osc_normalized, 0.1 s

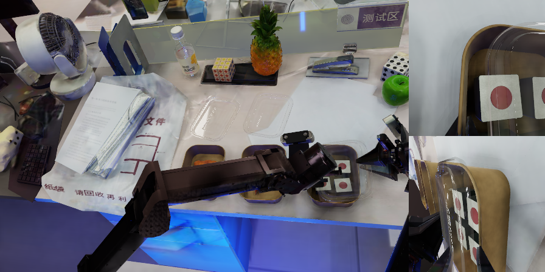R 353 -294 64, 7 86 -50, -5 -50 -87, 18. L 339 -172 33, 57 -16 -80, 1 -98 20, 2. Camera -121 -192 834, 55 31 -77, 18 -95 -24

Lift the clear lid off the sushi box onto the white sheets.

[-0.001, -0.004, 0.061, 0.044, -0.006, -0.031, 1.00, 0.000, 0.000, 0.000, 0.000, 0.000, 0.000, 1.00]
